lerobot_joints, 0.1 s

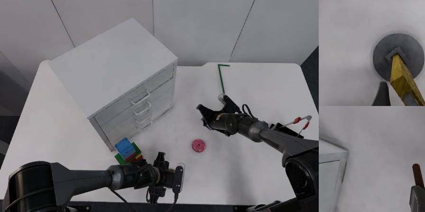R joints 18 96 -45 13 12 43, 351 -178 112, 46 25 -85, -49 -73 -48, 6. L joints -68 99 -46 1 22 33, 126 -7 97, 12 -31 -94, -97 18 -18, 62. Camera -11 6 892, 48 0 -88, -1 -100 -1
{"right_j1.pos": 17.7, "right_j2.pos": 96.1, "right_j3.pos": -44.9, "right_j4.pos": 13.0, "right_j5.pos": 11.6, "right_j6.pos": 42.7, "right_grip.pos": 6, "left_j1.pos": -68.2, "left_j2.pos": 99.3, "left_j3.pos": -45.9, "left_j4.pos": 1.5, "left_j5.pos": 21.8, "left_j6.pos": 33.2, "left_grip.pos": 62}

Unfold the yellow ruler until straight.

{"right_j1.pos": 16.0, "right_j2.pos": 94.9, "right_j3.pos": -46.9, "right_j4.pos": 19.3, "right_j5.pos": 20.2, "right_j6.pos": 47.1, "right_grip.pos": 0, "left_j1.pos": -67.2, "left_j2.pos": 98.3, "left_j3.pos": -42.0, "left_j4.pos": -0.9, "left_j5.pos": 13.5, "left_j6.pos": 24.2, "left_grip.pos": 61}
